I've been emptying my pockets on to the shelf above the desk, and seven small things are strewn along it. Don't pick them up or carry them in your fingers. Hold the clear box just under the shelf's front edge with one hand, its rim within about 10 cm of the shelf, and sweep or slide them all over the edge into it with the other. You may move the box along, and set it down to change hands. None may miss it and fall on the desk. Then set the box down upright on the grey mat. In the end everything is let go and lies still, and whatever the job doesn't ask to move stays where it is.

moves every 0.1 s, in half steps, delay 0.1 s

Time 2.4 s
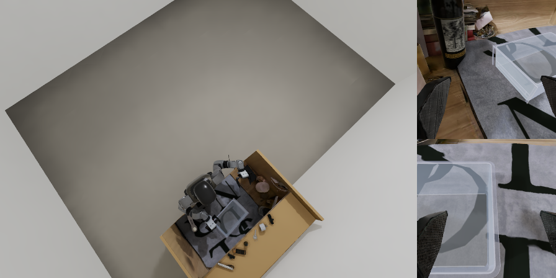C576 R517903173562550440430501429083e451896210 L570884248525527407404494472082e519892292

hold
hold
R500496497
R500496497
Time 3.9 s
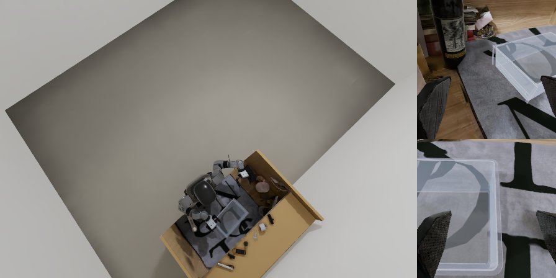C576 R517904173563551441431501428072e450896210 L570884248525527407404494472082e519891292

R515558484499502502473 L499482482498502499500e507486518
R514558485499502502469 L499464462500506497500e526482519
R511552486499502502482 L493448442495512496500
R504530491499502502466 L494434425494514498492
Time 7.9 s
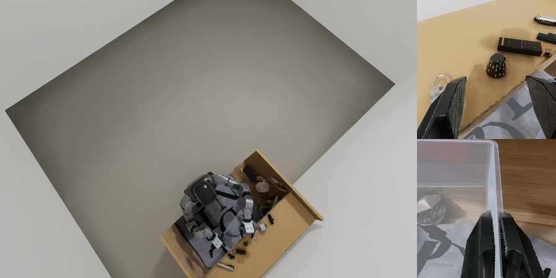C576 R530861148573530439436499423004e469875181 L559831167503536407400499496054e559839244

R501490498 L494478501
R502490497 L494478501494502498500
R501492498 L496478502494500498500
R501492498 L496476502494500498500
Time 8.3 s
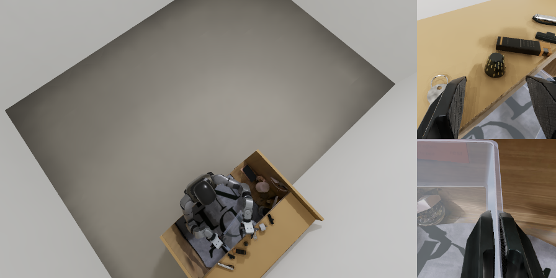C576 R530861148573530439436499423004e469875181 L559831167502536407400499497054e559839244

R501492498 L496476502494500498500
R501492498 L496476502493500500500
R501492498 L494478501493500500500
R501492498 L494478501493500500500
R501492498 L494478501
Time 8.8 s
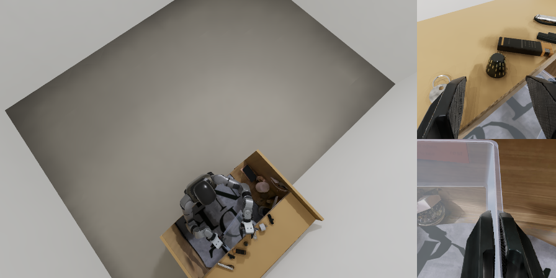C576 R530861148573530439436499423004e469875181 L559831167503536407400500496054e559839244

R501492498 L493478502
R501494498 L494478501
R501496498 L494478501
L494478501
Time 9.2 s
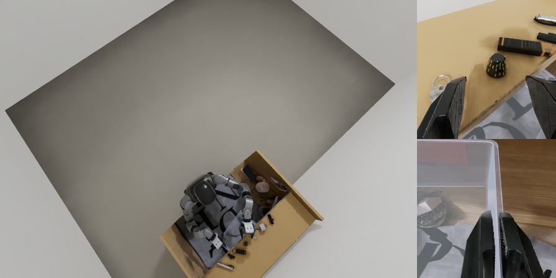C576 R530860148574529439436500423004e469875181 L559831167504535407400500496054e559839244

L494478501
L494478501
L494478501
L492474484494500501500
L491468466492498501500
L495470436489492502500
L502480418486486502500
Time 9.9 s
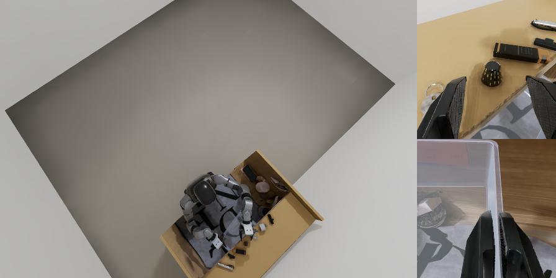C576 R530860148574529439436500423004e469875181 L558830163503535406400499496054e558838241

L503500437496488502500
L505512466502492501500
L506516492507496500500
L497518498508500499500
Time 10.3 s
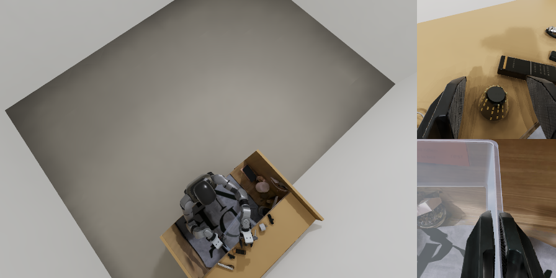C576 R530860148574529439436500423004e469875181 L559834154508536407401497490054e554838235

L496520502510500500500
L495522504510500500500
L483504502506504499500
L474498505506508499500
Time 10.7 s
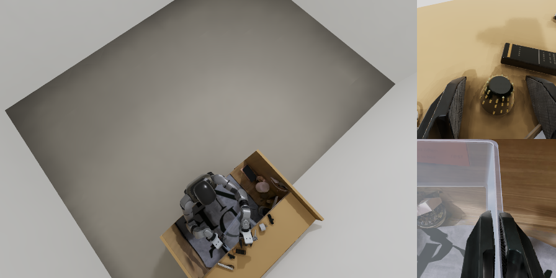C576 R530860148574529439436500423004e469875181 L559838154509541409401497489053e554838234

L453498509504514501500
L434496511502520501500
L420494512502522501500
L419494514502520501500
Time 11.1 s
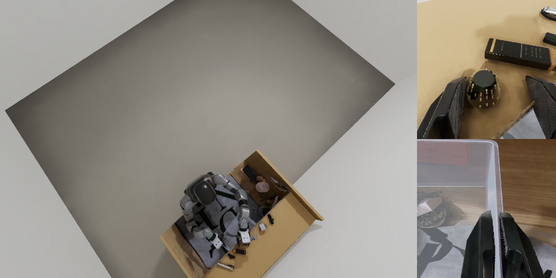C576 R530860148574529439436500423004e469875181 L554838155505542409400498494053e554839234

L420494517502522501500
L420492517502526501500
L435494516500526500500
L448492513499522502500
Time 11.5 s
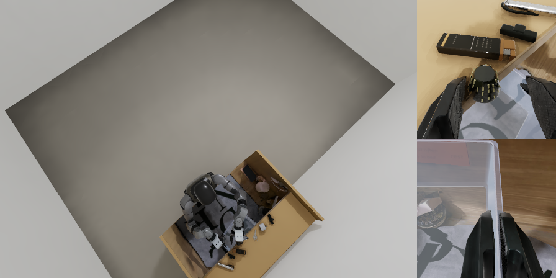C576 R530860148574529439436500423004e469875181 L542838157495543410400498505053e553841233

L464476511492516501500
L478460509486508502500
L503434520478502503500
L525412529469494504500
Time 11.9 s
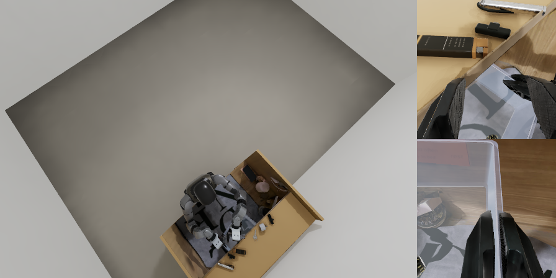C576 R530860148574529439436500423004e469875181 L537837159488541410401498513053e554841234

L558432546476488502500
L575458554487486500500
L591476559496482499504
L588482559498484499500
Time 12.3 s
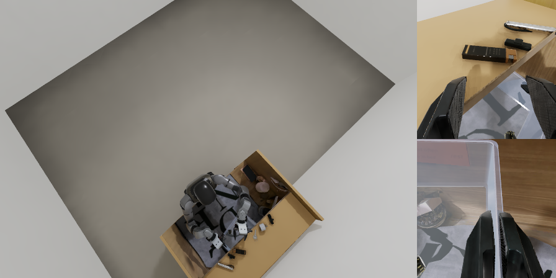C576 R530860148574529439436500423004e469875181 L550830166496532405400498503054e558841241

L588486556500484497505
L587486554500484497500
L571486541500486497500
L554490531500490497500
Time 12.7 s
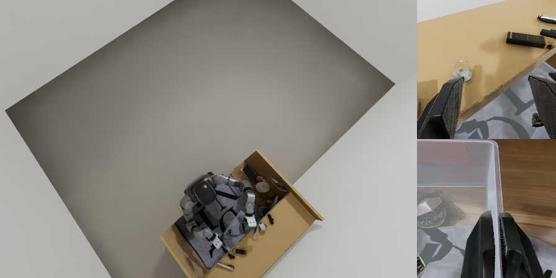C576 R530860148574529439436500423004e469875181 L565829176506534406400499493059e562840250

L526490515
L511484508
L500484500
L499482502493500500500
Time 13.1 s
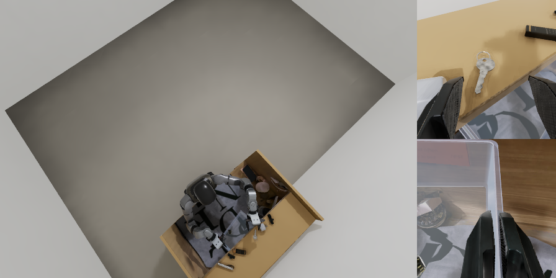C576 R530860148574529439436500423004e469875181 L570830179509536407400500490059e562840253

L499482502493500500500
L499480502493500500500
L499478502494500498500
L499478502
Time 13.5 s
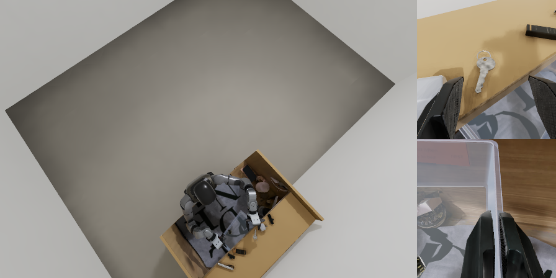C576 R530860148574529439436500423004e469875181 L570831179509536407400499490059e562840253

L499478502
L499480502
L499480502
L499480502494498498500
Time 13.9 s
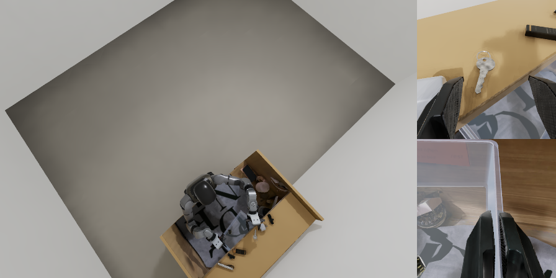C576 R530860148574529439436500423004e469875181 L570831179509536407400499490059e562840253

L499480502494500498500
L496480502493500500500
L496480502
L496480502
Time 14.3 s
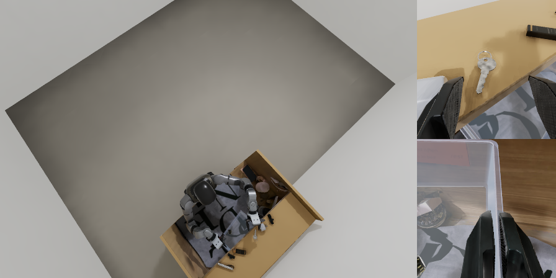C576 R530860148574529439436500423004e469875181 L571831179510535407401500489059e562840253

L496480502
L496480502
L496482502
L497480500
L496480502
L497480500
L497480500
L497480500
L496480502
L501484486497490500500
L506488469499482502500
L509494444501466506500
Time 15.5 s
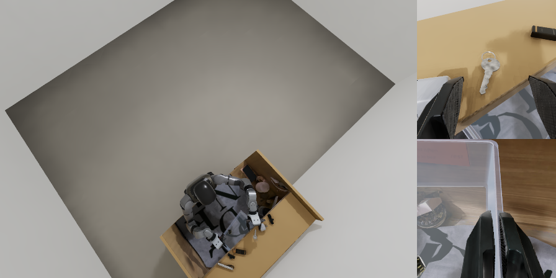C576 R530860148574529439436500423004e469874181 L571831177513536408401500486059e562840251

Re482494494 L517502430502454507500
Re480492493 L514510448502462507500
R502504501 L515516476504474505500
R502508504 L505518496503488502500
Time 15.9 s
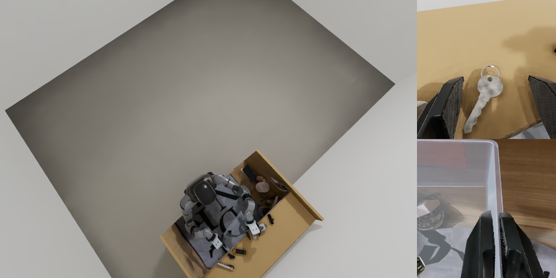C576 R530859148573528438435499424004e467873180 L573835167530541414406498467059e558840240

R498506499 L496518499502498504500
R498504499 L482502497499508502500
R497504498 L470498493502518501500
R497504498 L448498486503534500500
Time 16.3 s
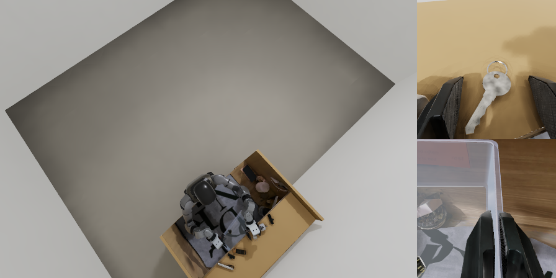C576 R530860148574528439436500423004e467873180 L575838167534542416408497461059e558843240

R497504498 L433498482503544500500
R497504498 L427498487502550497500
R497504498 L420500492502552497500
R497504498e487496498 L420498500502550497500
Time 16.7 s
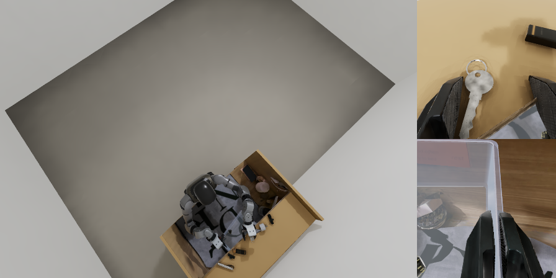C576 R530860148574528439436500423004e467873180 L564838164511542410401497486059e558841240

R497504498e485496496 L416498504501548498500
R500504500 L419496511501546498500
R502504501 L421496518501544498500
R498504499 L440496517501536498500
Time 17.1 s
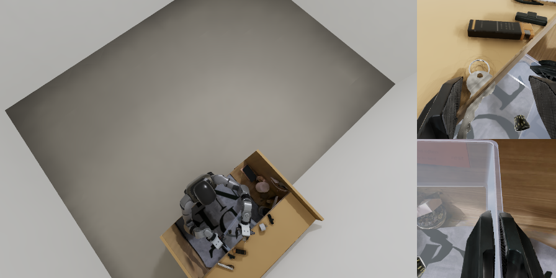C576 R530860148574529439436500423004e466873179 L550838165486543411401497514059e558840241

L451494515501530498500
L469478511494518501500
L480460510488508503500
L507428520476494505500
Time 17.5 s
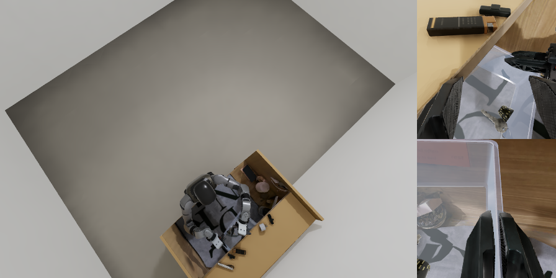C576 R530860148574529439436500423004e466873180 L543839167473544414404497528059e559840242

L529406532470484507500e509482537
R510500510 L559422547478472503505e513482550
R522498521 L575444554486466502505
R543494540 L585460560493462500507
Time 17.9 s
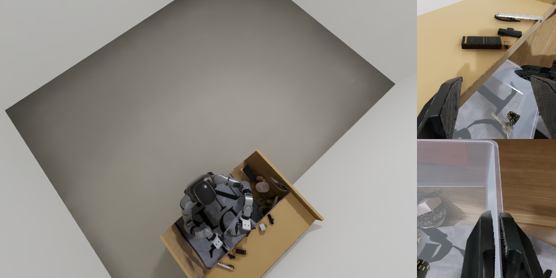C576 R531861149573529438435500424004e467873180 L552829173485534407401498516062e561838249

R556492552 L594462561494460498500
R561494556 L597468561496458499506
R559496555 L597466561496458499500
R549498545 L595470544494452498500
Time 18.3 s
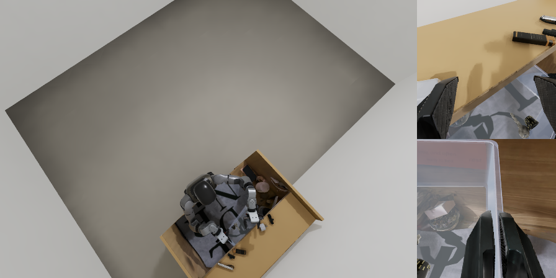C576 R540859157574529439436501423004e476873182 L569826183509533406400499491070e562837256

R541498539 L594474528491446498500
R521498518 L577486488488440499500
R511496508 L554490455483440500500
R503496502 L532502444486448502500
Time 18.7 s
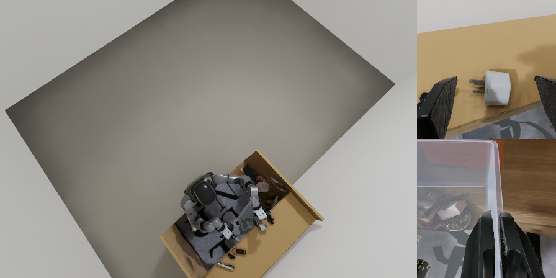C576 R546859163574530440436501423004e482873185 L586825185541531414410501457071e562837256

R503496502 L531506459489452504500
R504496505 L520514480498472506500
R504496505 L511522496504486508500
R504496505 L504524505506496509500e498514486
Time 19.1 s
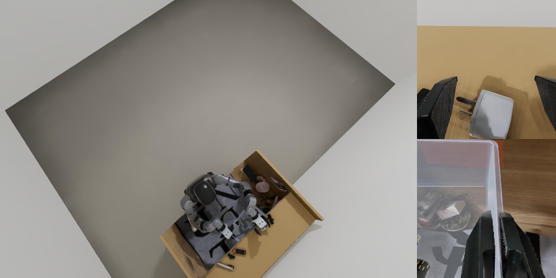C576 R546859163574530439436501423004e482872185 L590829178558531425421499438071e561841247

R505496504 L494524501507500510500e496516482
R505496504 L495518504506500509500
R503496502 L501512508505498506500
R502496504 L487502500502510504500
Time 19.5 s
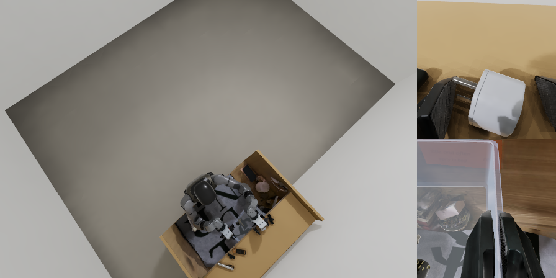C576 R546859163573530439436500423004e482872185 L590837178558540429423498436071e561844245

R502496504 L474492495500522503500
R502496504 L453492492502540501500
R503496502 L435492486500554500500
R503498502 L425494486500562497500
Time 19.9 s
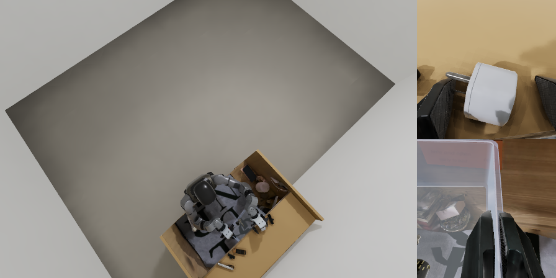C576 R546859163573529439436500423004e482872185 L586837178547542422415497447071e561843246

R502498501 L421492488500562497500
L423492492500560497500
L421492495500558497500
L422490501500554497500
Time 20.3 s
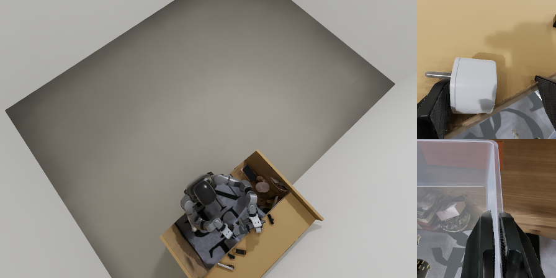C576 R546859163573529439436500423004e482872185 L575837176519542411403497477071e562842249

L424490505498552499500
L437490507498542499500
L451490508497534498500
L470470507488520499500
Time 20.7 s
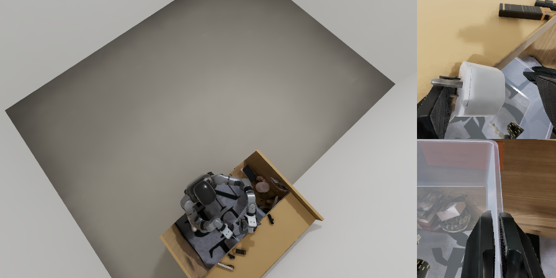C576 R546859163574529439436500423004e482872185 L561838177490542410400497509071e562841252

L482450507480510503500
L512420521469494504500e501490528
L531398536462486504500e503488540
L560422553474476501494
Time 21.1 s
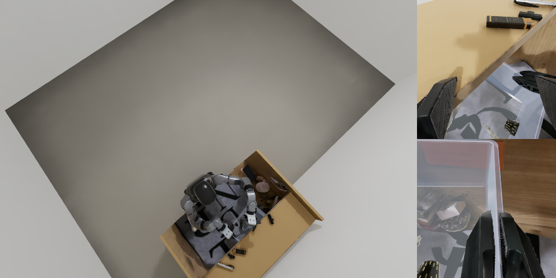C576 R546859163574529439436500423004e483872185 L561832180488534407401497512071e563841255

L581450562486470499494
L600472570497464498491
L604480571501462498494
Re505506506 L607486571503460500491
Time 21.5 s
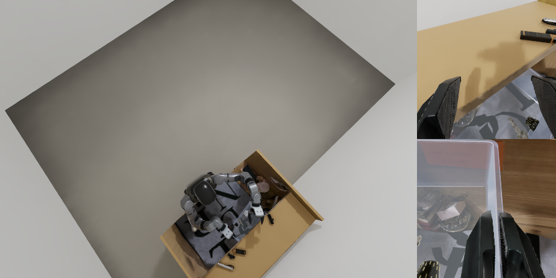C576 R546859163574529439436500423004e483872185 L574825189503528404400498496064e563839263

Re507506508 L607488568503460500494
L585490554501468498494
R495502496 L565488544501476498500
R497504498 L535490524500488497500
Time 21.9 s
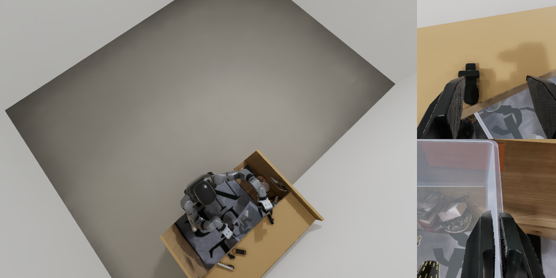C576 R547858163574529439436501423004e484873186 L593825201526532409404498472054e561836268

R497504500 L516486512497494498500
R498504499 L505488504
R498504499 L500486503
R498506499 L500486503
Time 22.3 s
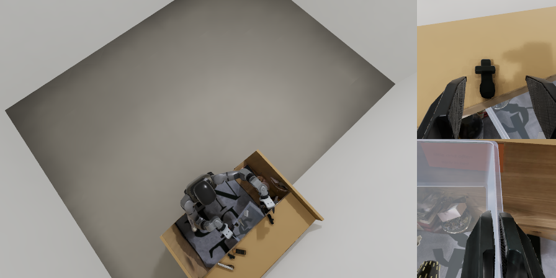C576 R547858163574528439436501423004e484873186 L596825203530533410405499468053e561836269

R498506499 L500486503
R498506499 L500486503
R499506502 L500486503
R497506500 L500486503
R500504500 L500486503
L499488502
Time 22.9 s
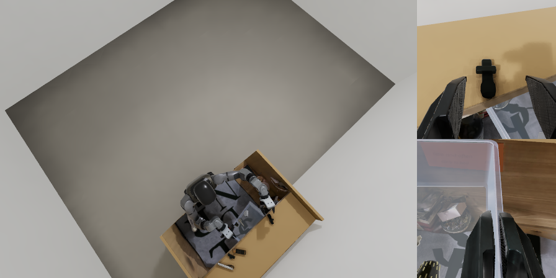C576 R547858163574529439436501423004e484873186 L596825203530533410405499468053e561836269

L500490500
L500490500
L500492500
L498494499
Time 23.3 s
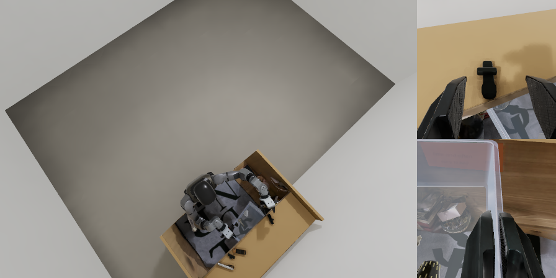C576 R547858163574529439436501423004e484873186 L596825203530532410405499468053e561836269

L497494498
L498494499
L497494498
L497494498
L498494499
L497494498
L497496498
L498496499
L497494498
L497494498
L505502484497498500500
L511508468497496500500
L523512442494490501500
L528510426492488501500
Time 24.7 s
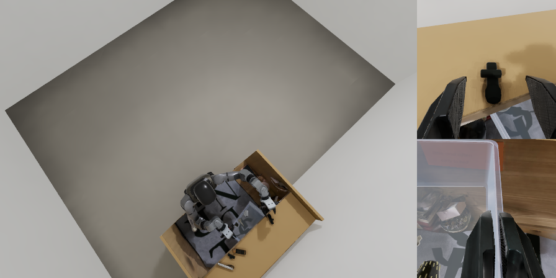C576 R547859163574529439436500423004e484873186 L598826202533532411406499465053e561836268

L526520442496490505500
L521530466504492505500
L514538491509494504500
L504540495512498504500
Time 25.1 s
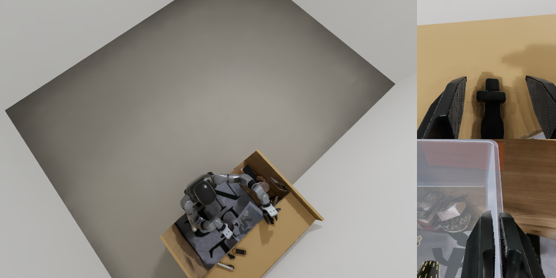C576 R547859163574529439436500423004e484873186 L602831191536534413408496461053e562838259

L497534500512500504500
L494528501510500503500
L486516492506500502500
L478502483
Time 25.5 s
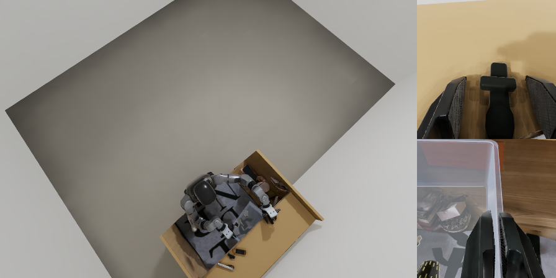C576 R547859163574529439436500423004e484873186 L603837191536539416409497459053e563839259

L459502471
L443502459502504504500
L431502458500506503500
L429502461500508503500
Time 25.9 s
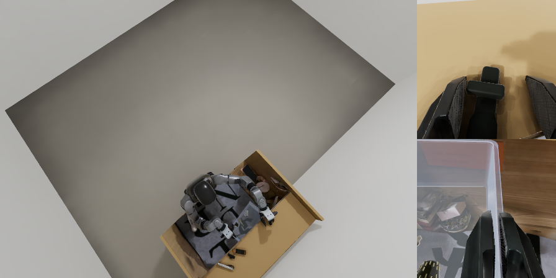C576 R547859163574529439436500423004e484873186 L598837186538540417410498457053e563840256

L424500475500518503500
L417500480502526501500
L418500496502538501500
L414500500502548501500
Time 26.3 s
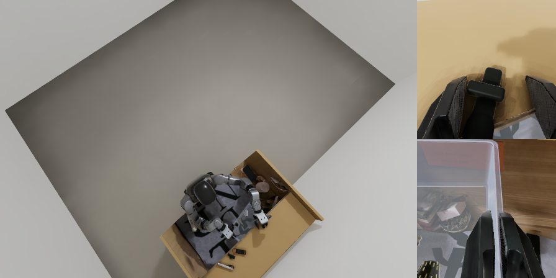C576 R547859163574529439436500423004e484873186 L586837182530541414406498466053e563842254

L419498511500552500500
L422500516501550498500
L440498517500540497500
L452498511500532497500
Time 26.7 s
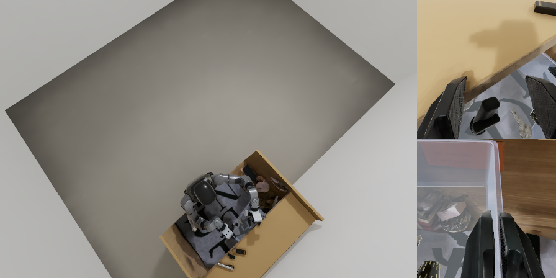C576 R547859163574529439436500423004e484873186 L572837184503541409400497495053e563842258

L470500510498514499495e499494522
L483502510500500500495e500498520
L483506510494490501491
L484510505490484500493
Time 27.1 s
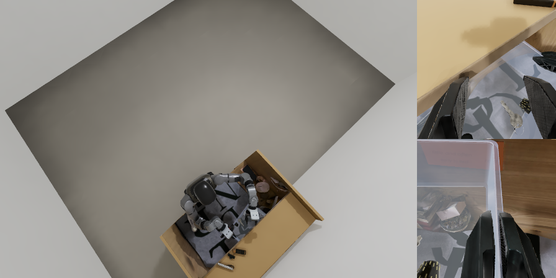C576 R547859163574529439436500423004e483873186 L568839186498542409400498501048e563843262

R490504487498502499497 L486502502477478498493
R481508476498506499497 L490494497468476496500
R463514452497514498497e471518495 L496500492466470495500
R456514439496516495497 L503498490466468492500
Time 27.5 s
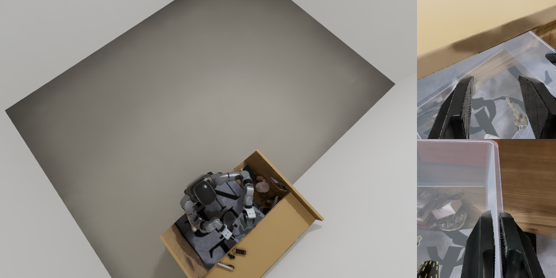C576 R545860162573530438435499424004e482874185 L567845186510537408401499489040e564849266

R447518427495520494497 L505504486470464493500e499564482
R445516423494520495497 L510516483479460494500e497566465
R449514429493518492497 L519522484486456495500
R449512429493520492497 L525532487495452496500
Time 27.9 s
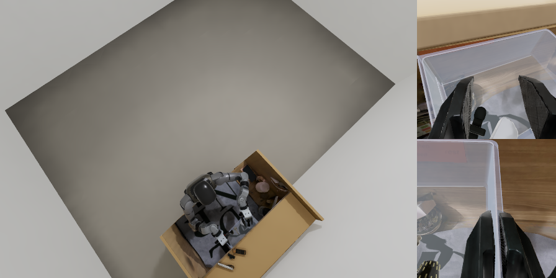C576 R535866149565528429427499432004e473878184 L568850183532523408406499467040e563861264

R457508440495516494497 L521538486500460500505
R468504453498514493497 L520532487501464498505
R482498471496508495497 L516518492501474498500
R489496484498504496497 L512510494498480499500
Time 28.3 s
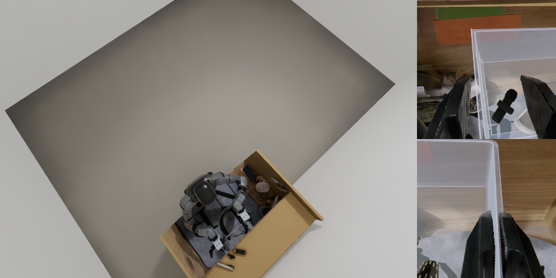C576 R529869139559526424421499438004e466879184 L571858180552524418416499446044e562867257

R493492492 L508500499498488499500
R496494495 L506494499497494498500
R496494495 L504492501
R495494496 L503488500
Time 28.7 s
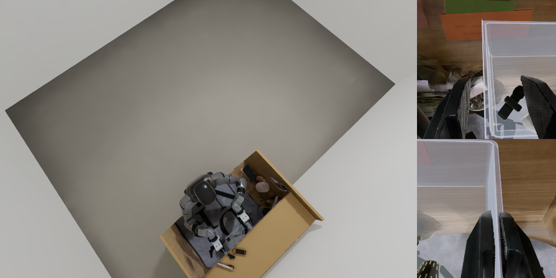C576 R528869139559525423421500439004e466879184 L572860180557525422419500441044e561868255

R495492496 L503490500
R495492496 L503490500
R497494498 L503490500
R497494498 L503490500
R497494498 L502490501
R497494498 L502490501
R497494498 L500490500e498506493
R497494498 L500490500e498506493
R497494498 L502492501
